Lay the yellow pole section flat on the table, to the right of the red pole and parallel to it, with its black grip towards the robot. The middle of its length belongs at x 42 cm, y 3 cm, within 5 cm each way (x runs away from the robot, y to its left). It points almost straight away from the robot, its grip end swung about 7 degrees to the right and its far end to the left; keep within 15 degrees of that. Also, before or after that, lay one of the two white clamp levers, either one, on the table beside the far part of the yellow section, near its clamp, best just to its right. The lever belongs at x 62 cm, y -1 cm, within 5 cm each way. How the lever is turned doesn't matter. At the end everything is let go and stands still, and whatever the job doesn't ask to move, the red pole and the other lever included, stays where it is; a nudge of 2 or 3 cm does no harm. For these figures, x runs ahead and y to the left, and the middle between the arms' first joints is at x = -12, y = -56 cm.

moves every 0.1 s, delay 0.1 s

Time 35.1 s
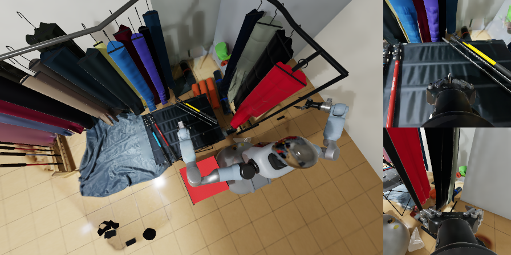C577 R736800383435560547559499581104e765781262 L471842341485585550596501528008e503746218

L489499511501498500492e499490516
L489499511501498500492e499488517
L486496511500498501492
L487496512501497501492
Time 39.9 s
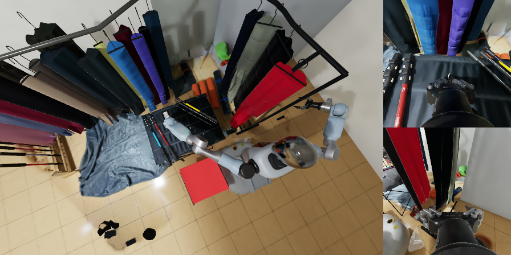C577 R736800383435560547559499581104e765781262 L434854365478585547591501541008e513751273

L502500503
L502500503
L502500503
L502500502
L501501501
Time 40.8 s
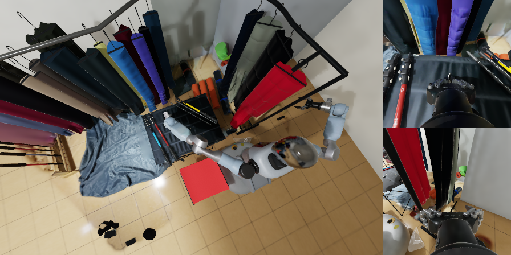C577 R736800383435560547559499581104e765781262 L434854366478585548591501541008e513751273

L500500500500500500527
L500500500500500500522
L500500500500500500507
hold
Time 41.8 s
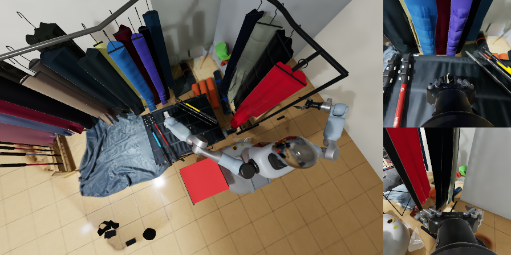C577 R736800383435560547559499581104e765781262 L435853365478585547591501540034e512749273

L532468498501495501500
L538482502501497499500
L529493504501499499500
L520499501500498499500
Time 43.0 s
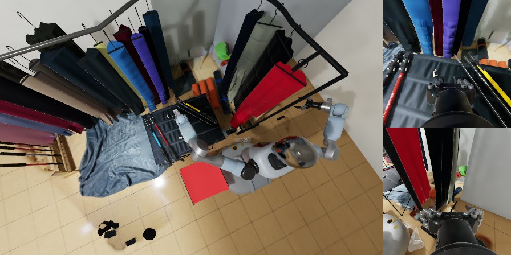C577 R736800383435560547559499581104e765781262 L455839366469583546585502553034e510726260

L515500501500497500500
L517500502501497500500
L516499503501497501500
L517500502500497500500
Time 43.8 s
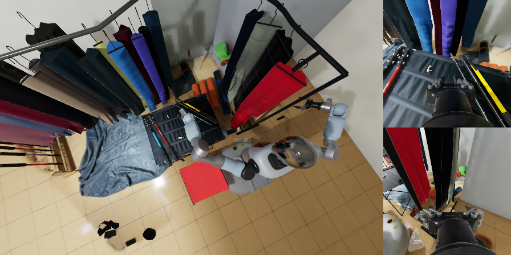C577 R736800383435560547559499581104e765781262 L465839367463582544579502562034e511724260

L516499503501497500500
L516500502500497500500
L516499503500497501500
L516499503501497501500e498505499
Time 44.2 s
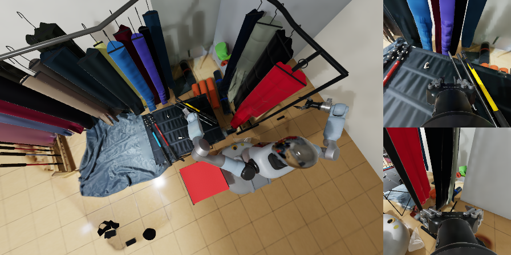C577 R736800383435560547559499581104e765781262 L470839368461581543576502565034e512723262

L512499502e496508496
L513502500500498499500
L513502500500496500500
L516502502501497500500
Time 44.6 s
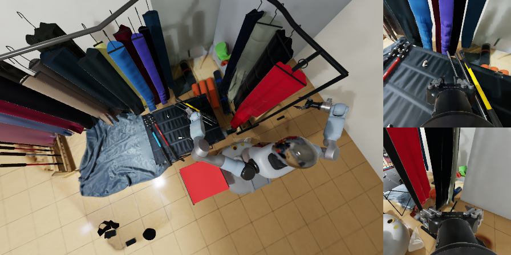C577 R736800383435560547559499581104e765781262 L475838369458581542573502568034e511725261

L517502501501497500500e498509501
L516502500500496501500e497511501
L517502502500497500500
L517502502500497500500
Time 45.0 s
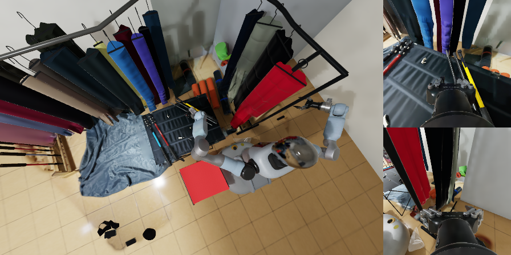C577 R736800383435560547559499581104e765781262 L482838370454580540568502573034e511727263

L512502501
L513502501500498500500e497510500
L513502500501497500500e497513500
L516503501501497500500
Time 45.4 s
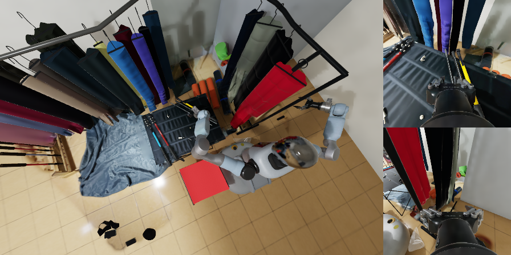C577 R736800383435560547559499581104e765781262 L487838371452579539565502576034e511729265

L515502500500497500500
L517501502500497500500
L516501502500497500500e499512504
L516502502500498500500e498515503
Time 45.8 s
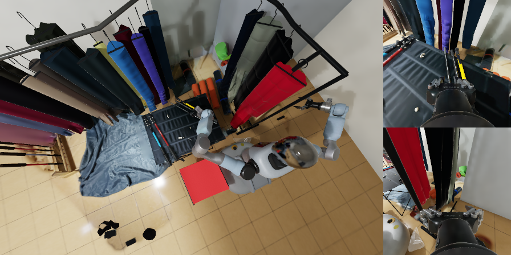C577 R736800383435560547559499581104e765781262 L492838372450578537561502579034e512731268

L512503500501498500500
L511502500501498500500
L514502501500498500500
L516502502500498500500
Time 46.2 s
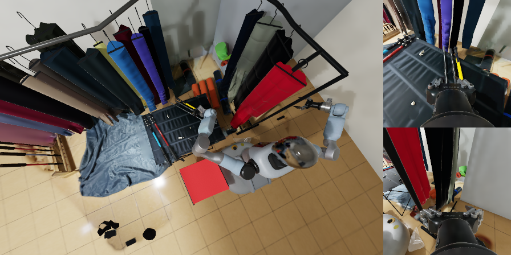C577 R736800383435560547559499581104e765781262 L497838372448578536558501581034e512734269

L516502502500498500500e501513506
L515502501500497501500e500515505
L516503501501497500500
L517502502501498500500
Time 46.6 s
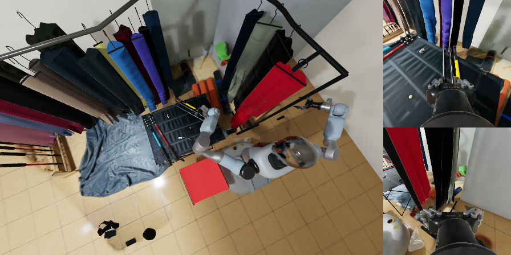C577 R736800383435560547559499581104e765781262 L503838373446577534555502584034e513737273

L511502501
L512503500
L512503500499499500500
L516503501
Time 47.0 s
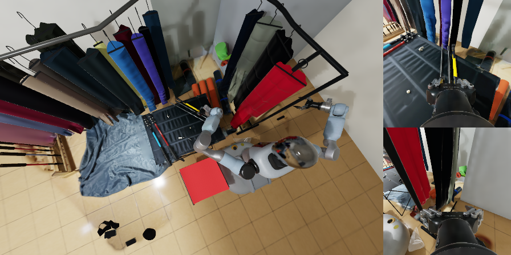C577 R736800383435560547559499581104e765781262 L507838374445576534553501585034e514738275

L514503502e503508507
L512503501500499500500e502509505
L513504500
L512503501
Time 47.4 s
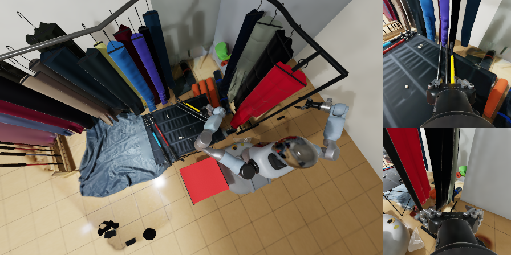C577 R736800383435560547559499581104e765781262 L514839374445577532552501585034e516740279

L509503501
L506502500
L505503500
L506504500
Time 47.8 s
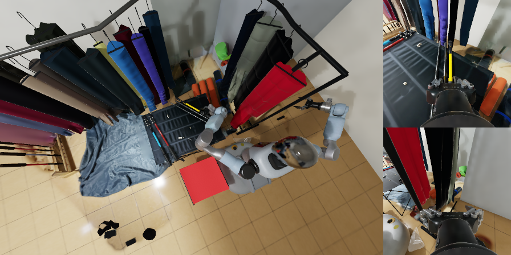C577 R736800383435560547559499581104e765781262 L517840375445577533552501585034e517741280

L507504500
L505504500
L505503500
L504503500
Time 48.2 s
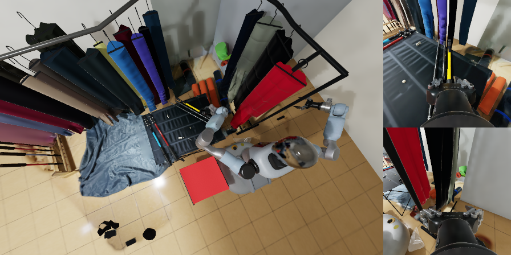C577 R736800383435560547559499581104e765781262 L519841375445577533552501585034e518741282

L504503500
L504504500
L504503500
L503503500
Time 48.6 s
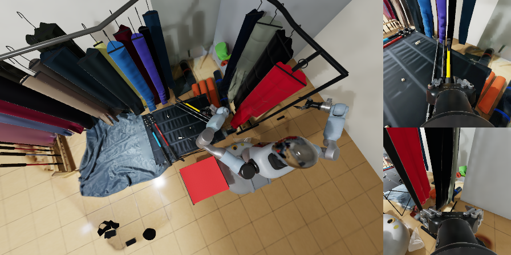C577 R736800383435560547559499581104e765781262 L521842375445577533552501585034e519742283

L503503500
L503503500
L503503500
L503503500
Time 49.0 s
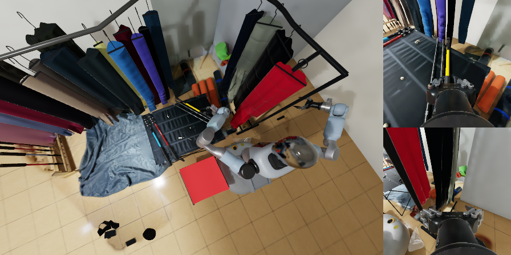C577 R736800383435560547559499581104e765781262 L523843375445577533552501585034e520743284

L502503500
L501501500
hold
hold
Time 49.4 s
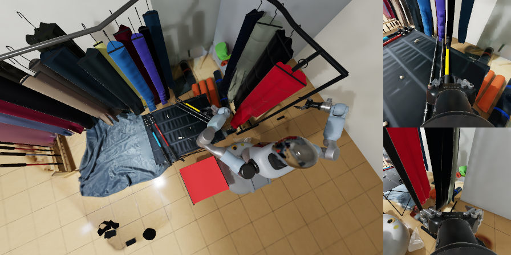C577 R736800383435560547559499581104e765781262 L524844375445577532552501585034e520743285

hold
L497504501
L495507501
L495508501
L495508500
L495507500500501500500
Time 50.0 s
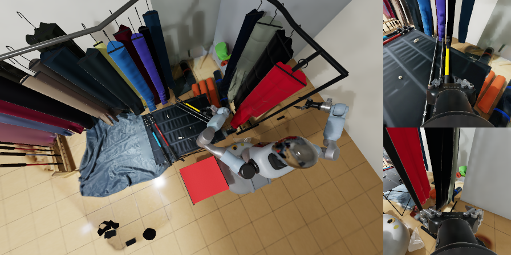C577 R736800383435560547559499581104e765781262 L523845376445577533552501585034e520744285

L496507500
L496506499
L497506499
L497506499
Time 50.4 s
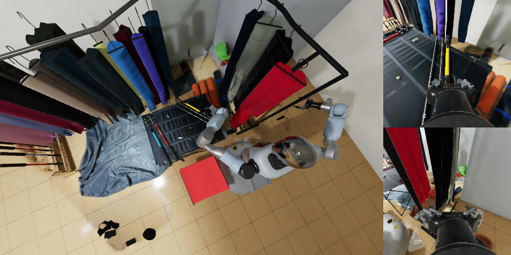C577 R736800383435560547559499581104e765781262 L522847376445577533553501585034e520745284

L497506499
L498506499
L498506499
L498506500
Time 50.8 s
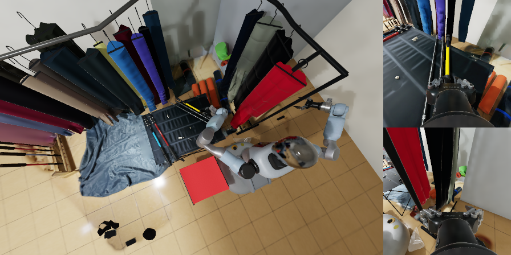C577 R736800383435560547559499581104e765781262 L521849376445577533553501585034e520746285

L498506500500501501500
L498506500
L499507499
L499506499
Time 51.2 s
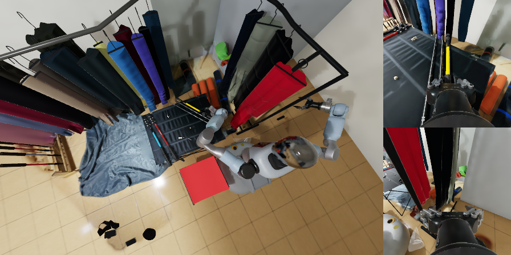C577 R736800383435560547559499581104e765781262 L521851376445576534553501585034e520747285

L498504499
L498502499
hold
hold
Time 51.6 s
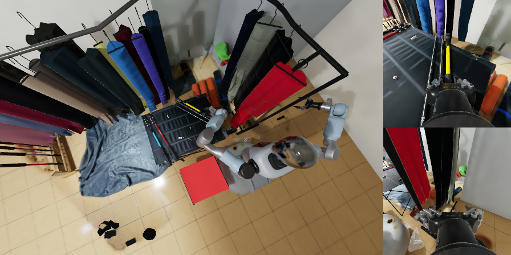C577 R736800383435560547559499581104e765781262 L521852376445576534554501584034e520748285

hold
L499501500500500500465
L499501500500500500465
L500500499500500500476
L500500499500500500476
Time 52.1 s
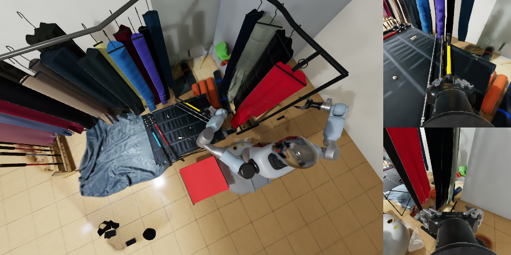C577 R736800383435560547559499581104e765781262 L520852376445576534554501584025e520748285

L500500500500500500476
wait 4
L500489499
L499477499
L489466492500501500490
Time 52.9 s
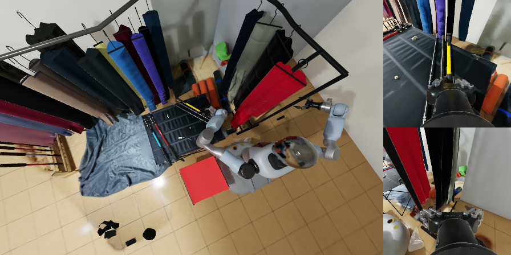C577 R736800383435560547559499581104e765781262 L520852376445577533553502584025e520747285

L481461485501502500490
L482474484501502500490
L490488489
L493496491500503500490
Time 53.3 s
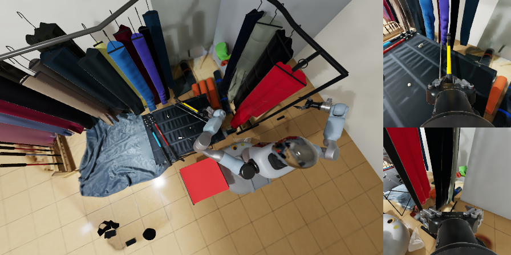C577 R736800383435560547559499581104e765781262 L514840370446577534555502583025e514740274

L490494492
L489494491501502500490
L490494492
L491494491500502500490
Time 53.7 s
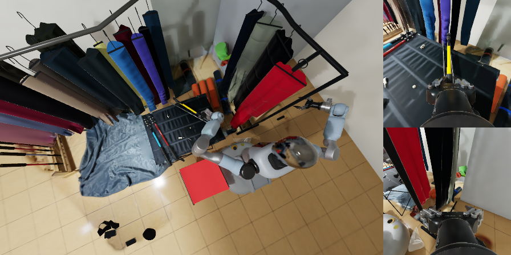C577 R736800383435560547559499581104e765781262 L511839366447577536558501582025e511739269

L492494493
L491495493501502500490
L491496492501503500490
L490496491
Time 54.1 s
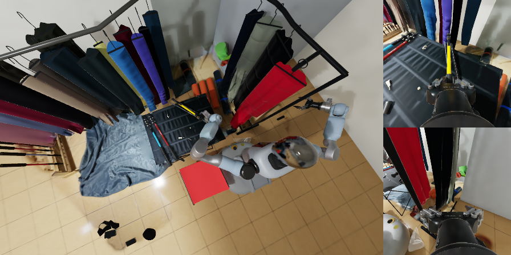C577 R736800383435560547559499581104e765781262 L507838361448577538560501580025e508738262

L490496491500502500490
L490497492501503500490
L489497491501503501490
L490497490
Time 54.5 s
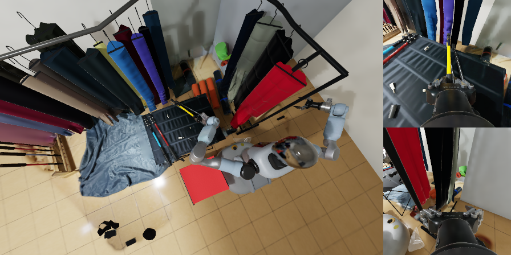C577 R736800383435560547559499581104e765781262 L502838357450577539563501578025e506738254

L492496492500502500490
L491496493501503500490
L490497492
L490498491500502500490
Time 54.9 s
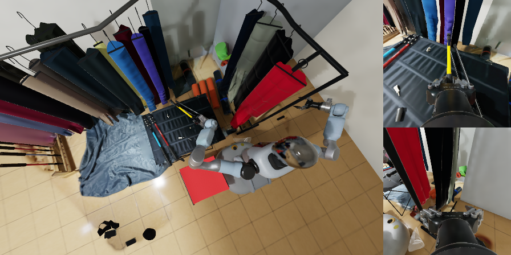C577 R736800383435560547559499581104e765781262 L499838354451577541565501576025e505737248

L491497492500503500490
L489496492501503500490
L489497491
L489496491501502500490
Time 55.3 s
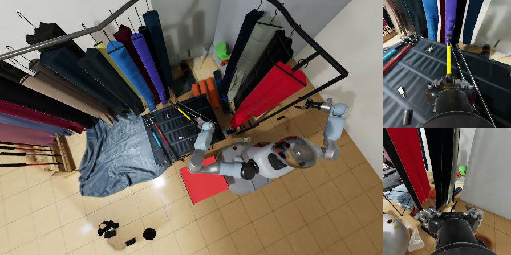C577 R736800383435560547559499581104e765781262 L494838349452577543568501573025e503738240

L491496493
L491497492500502500490
L491497492500503500490
L489496491501503500490
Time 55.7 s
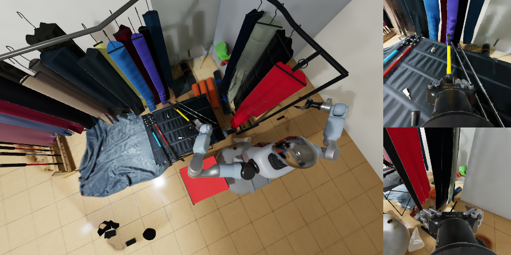C577 R736800383435560547559499581104e765781262 L491838345454577544570501571025e503738233

L490496491
L490497491501502501490
L490497492501503501490
L490497491500502500490
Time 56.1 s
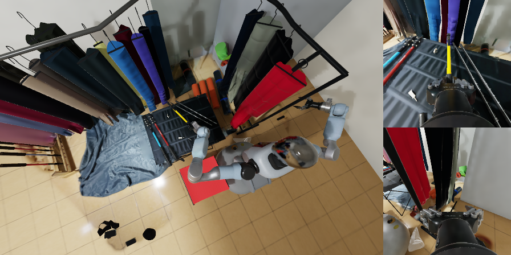C577 R736800383435560547559499581104e765781262 L487838341455577546573501568025e503739225

L491496493500502500490
L490496493501502500490
L489497491501502500490
L488497491501502500490
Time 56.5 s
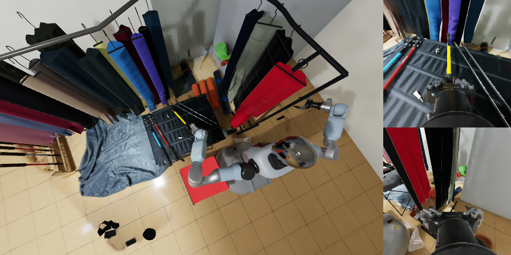C577 R736800383435560547559499581104e765781262 L484838337457577547575501566025e504741219

L488496492501502500490
L487496491500502501490
L487497491500502501490
L488497492501502500490
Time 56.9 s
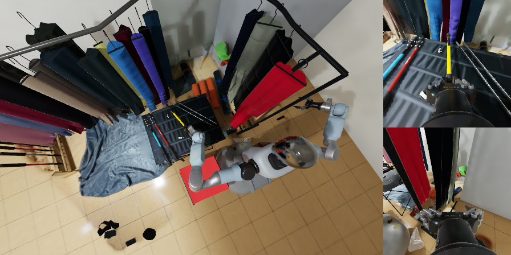C577 R736800383435560547559499581104e765781262 L479838332459577549578502563025e505743211

L488496492
L488496492501501500490
L488496492501502500490
L487497491501502501490
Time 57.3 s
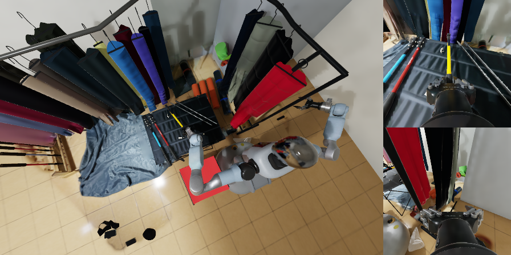C577 R736800383435560547559499581104e765781262 L476838328461577550580501560025e507745205

L487497491
L488497491500502500490
L487496491
L486495491501501500490
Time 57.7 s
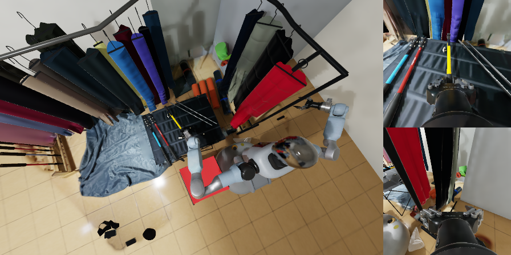C577 R736800383435560547559499581104e765781262 L472839324463577551582501557025e509747199

L488495493
L487496493501501501490
L487496493501502501490
L487497491
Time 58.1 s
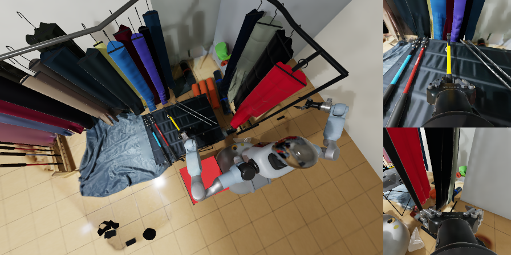C577 R736800383435560547559499581104e765781262 L468839320464577552583501556025e511749195

L486497491501501500490
L487497492
L485497491501501501490
L487497492
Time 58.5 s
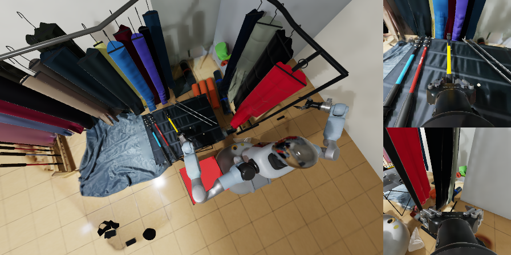C577 R736800383435560547559499581104e765781262 L464839316466577553585501553025e513752190

L488497492501501500490
L489499493
L487502492
L488505492
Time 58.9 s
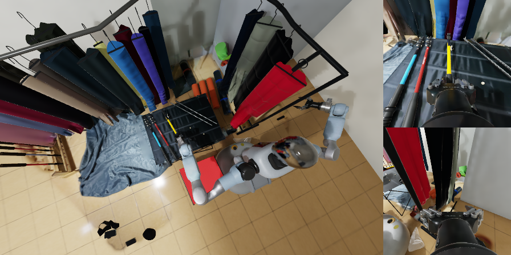C577 R736800383435560547559499581104e765781262 L460840312467577554586501551025e515753188

L489506491
L490506491
L490505492
L491505493
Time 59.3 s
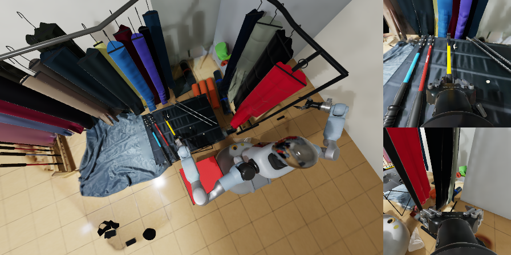C577 R736800383435560547559499581104e765781262 L457842309467577555586501551025e515753187

L491504494
L493502496
L495503498
L497505499
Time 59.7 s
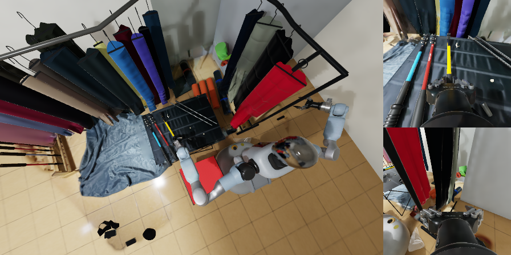C577 R736800383435560547559499581104e765781262 L454844307466577554586501552025e515753186

L498507499
L498505500
L499504500
L498503501
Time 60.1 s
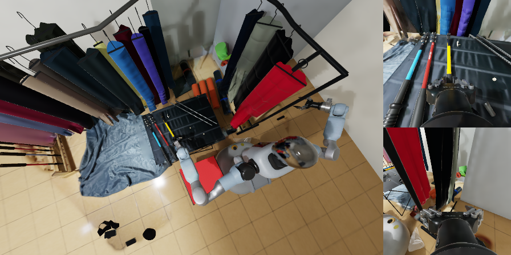C577 R736800383435560547559499581104e765781262 L454847306466577554585501552025e515753187

L498504501e497494504
L498503500
L498503500
L498502501
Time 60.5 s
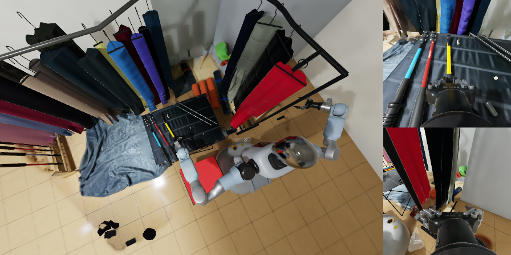C577 R736800383435560547559499581104e765781262 L454849305466577554585501552025e514752188

L498502501
L498504500
L498504501
L499503501
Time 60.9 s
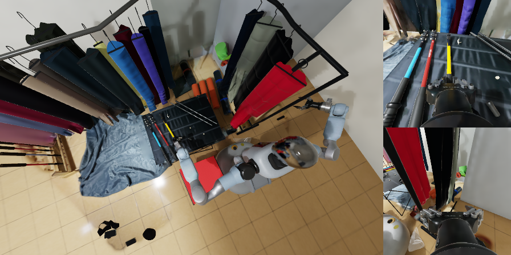C577 R736800383435560547559499581104e765781262 L453851305466577554585501552025e514751189

L499504500
L499503500
hold
hold
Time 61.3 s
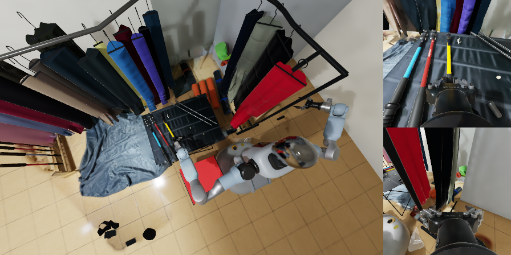C577 R736800383435560547559499581104e765781262 L453852306466577555586501552025e513751190

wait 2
L499500500500501500516
L500500500500501500516
L499499500500500500513
hold
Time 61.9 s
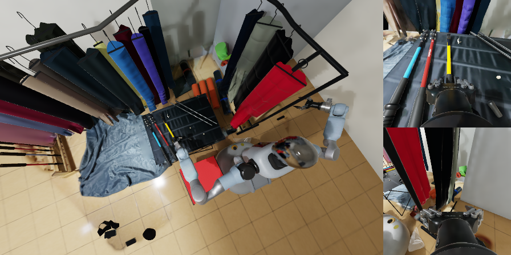C577 R736800383435560547559499581104e765781262 L453852306467577555586501551035e513751190

hold
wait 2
L501486500
L501473499
L503462497
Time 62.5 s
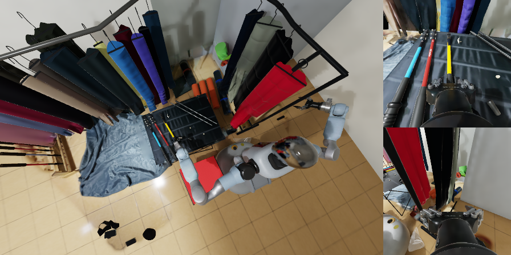C577 R736800383435560547559499581104e765781262 L453851305467577554586501551039e514751189

L506459494
L507463491
L508467492
L505482496
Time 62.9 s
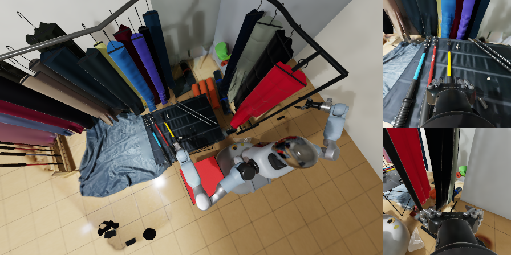C577 R736800383435560547559499581104e765781262 L455835301467577554586501552039e520755180

L502493501e501495498
Le499493500
hold
hold
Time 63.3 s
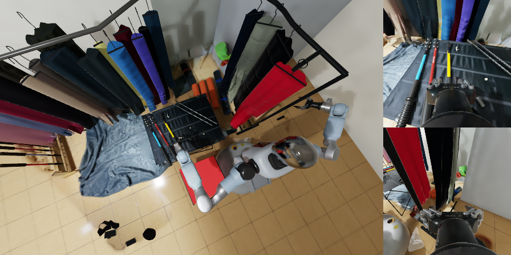C577 R736800383435560547559499581104e765781262 L456832300466577555586501552039e522755178

hold
hold
hold
hold
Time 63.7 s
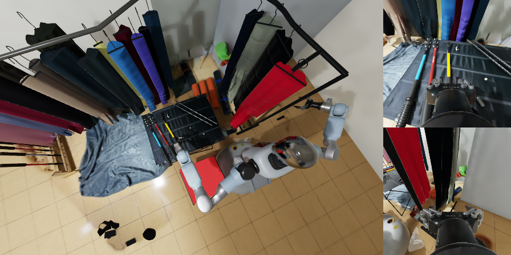C577 R736800383435560547559499581104e765781262 L456832300467577555586501551039e522755178

hold
hold
hold
hold
